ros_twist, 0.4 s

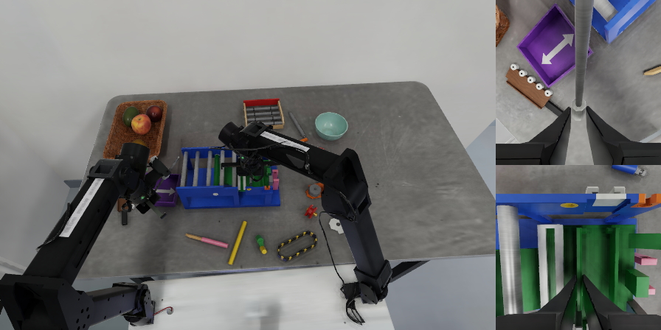R 363 -16 95, 25 -2 -97, -6 -100 1, 5. L 262 284 155, 28 9 -95, -70 -66 -27, 14. Camera -134 23 865, 57 -4 -82, -8 -100 -1

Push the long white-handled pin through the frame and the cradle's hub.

right_twist: {linear: {x: 0.000, y: 0.000, z: 0.000}, angular: {x: 0.00, y: 0.00, z: 0.00}}
right_gripper: {position: 0.000}
left_twist: {linear: {x: -0.032, y: 0.058, z: -0.085}, angular: {x: 0.05, y: 0.26, z: -0.38}}
left_gripper: {position: 0.000}
